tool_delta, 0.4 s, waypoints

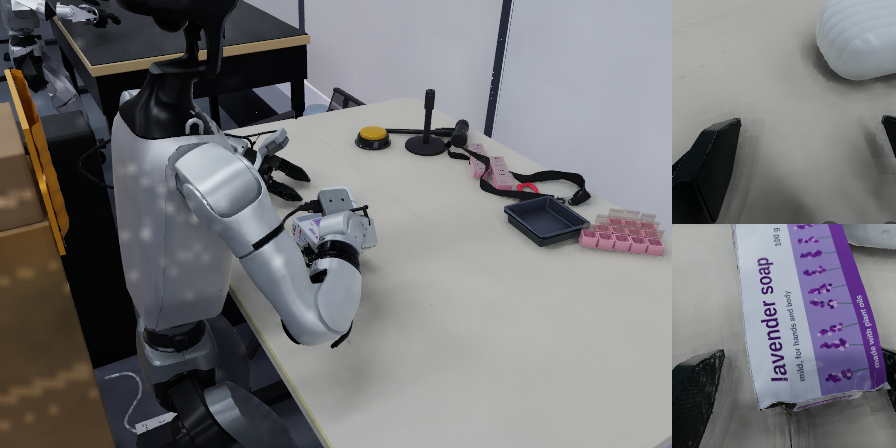R -12 592 853, -27 65 71, 94 3 33, 82. L -69 592 1078, 88 44 -14, -14 -4 -99, 82. Camera 612, 0 53 85, 100 0 0

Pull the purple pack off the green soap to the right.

R500498502500500499500
